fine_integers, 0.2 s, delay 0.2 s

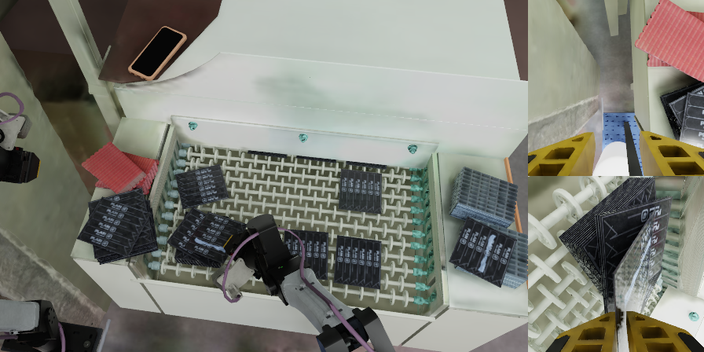R 247 -66 212, 37 65 -66, 23 62 75, 6. L 273 361 418, 44 1 -90, 0 -100 -1, 29. Camera -147 -201 1213, 51 8 -86, 15 -99 0
24665,-6586,21205,5415,25976,11393,576,27332,36071,41763,-30491,-23,-7145,2914

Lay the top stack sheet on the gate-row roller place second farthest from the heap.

24245,-8136,25206,5503,25523,12379,0,27323,36067,41786,-30477,-33,-7170,2964
